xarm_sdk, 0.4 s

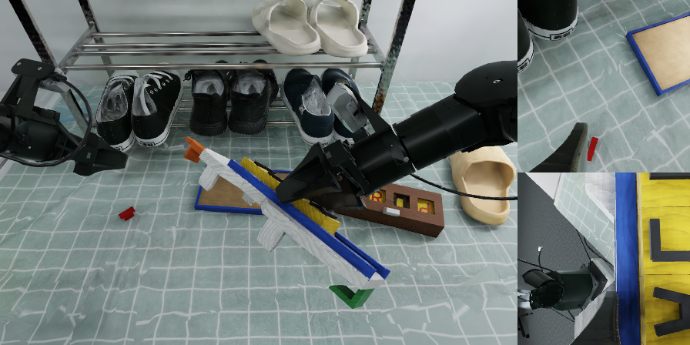R 251 -18 220, -8 81 -58, 35 -52 -78, 74. L 359 278 204, 53 -41 -75, -50 -86 12, 95. Camera 2 35 527, 69 0 -72, -1 -100 0
right.set_servo_cartesian([251.4, -18.1, 219.8, -126.5, -14.0, 16.0])
right.set_gripper_position(659)
left.set_servo_cartesian([359.3, 277.9, 203.7, 171.0, -41.0, -24.5])
left.set_gripper_position(846)

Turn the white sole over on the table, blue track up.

right.set_servo_cartesian([249.3, -0.2, 186.1, -136.3, -19.8, 31.8])
right.set_gripper_position(443)
left.set_servo_cartesian([345.6, 324.5, 182.5, 180.7, -35.2, -35.0])
left.set_gripper_position(843)
